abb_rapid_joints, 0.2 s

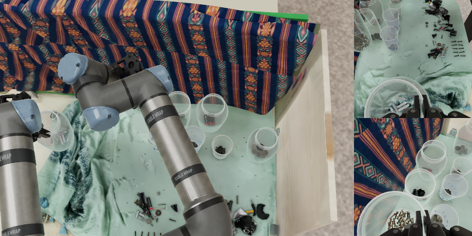R joints 119 -60 60 -88 -121 92, 618 108 306, 23 -47 -85, -90 -44 0, 6. L joints 107 -87 85 -78 -120 110, 447 358 364, 0 -52 -85, -100 0 0, 7. Camera 72 -32 1459, 38 3 -92, 8 -100 0
T_ROB_R: MoveAbsJ [118.6,-59.9,59.7,-88.4,-121.4,92.2], vmax, fine, tool0;
T_ROB_R: g_MoveTo 6.3;
T_ROB_L: MoveAbsJ [107.2,-87.3,85.0,-77.5,-119.9,109.7], vmax, fine, tool0;
T_ROB_L: g_MoveTo 6.8;

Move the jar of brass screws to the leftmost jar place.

T_ROB_R: MoveAbsJ [118.6,-60.1,63.4,-92.1,-121.4,92.2], vmax, fine, tool0;
T_ROB_R: g_MoveTo 0.5;
T_ROB_L: g_MoveTo 0.0;
